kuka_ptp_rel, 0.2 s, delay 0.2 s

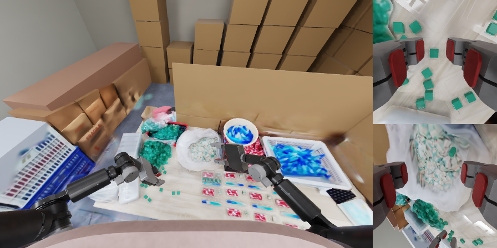R joints -88 94 -116 84 4 -45 -88, 558 -214 133, 57 37 -74, -72 -21 -66, 105. L joints -104 -92 143 -66 -15 61 13, 409 171 34, 14 -26 -96, -89 -45 0, 46. Torso joints 249. Base. Camera 79 -1 943, 69 -1 -73, -1 -100 1

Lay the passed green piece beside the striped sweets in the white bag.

R: GRIP(105.7)
L: PTP_REL {A1 -0.18, A2 -0.61, A3 -0.13, A4 2.51, A5 -0.05, A6 -1.88, A7 0.56}
L: GRIP(45.6)
